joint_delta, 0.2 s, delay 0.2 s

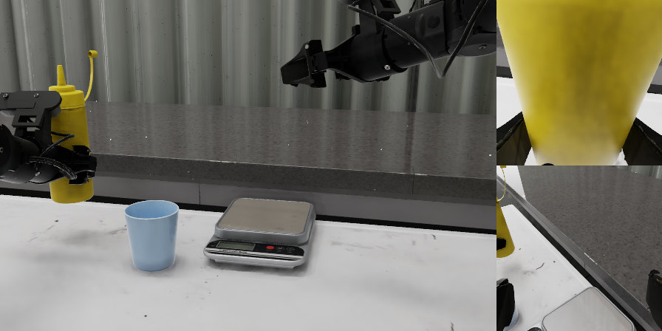R joints 14 103 -74 -89 -40 76, 446 -36 268, 53 80 -29, 83 -56 -1, 98. L joints 5 99 -31 1 -40 -9, 420 335 114, 92 9 -39, 11 -99 2, 62. Camera -270 -129 336, 93 24 -27, 25 -97 0

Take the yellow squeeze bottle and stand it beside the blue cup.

R500500500500500500501 L518609521511363518490
